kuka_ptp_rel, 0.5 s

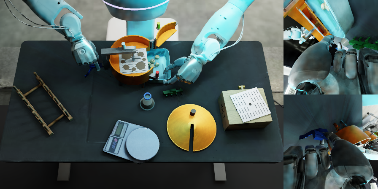R joints 106 -74 -52 128 -95 -8 -30, 300 -175 78, -5 21 -98, -100 -4 5, 12, tips -43 -85 196, -41 -106 196, -24 -78 97, -3 -79 92, 16 -86 82. L joints 45 -63 11 100 -77 -14 9, 363 121 70, -9 -77 -64, 99 -1 -14, 25, tips -44 81 194, -43 114 193, -24 80 99, -4 81 93, 15 86 83. Camera 988 7 1223, -43 1 -91, 2 100 0

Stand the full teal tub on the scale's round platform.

R: PTP_REL {A1 -0.01, A2 0.14, A3 0.06, A4 -0.04, A5 0.07, A6 0.00, A7 -0.17}
R: GRIP(0.0)
L: PTP_REL {A1 -0.86, A2 2.35, A3 -0.52, A4 -3.55, A5 -0.08, A6 -0.55, A7 1.83}
L: GRIP(28.2)
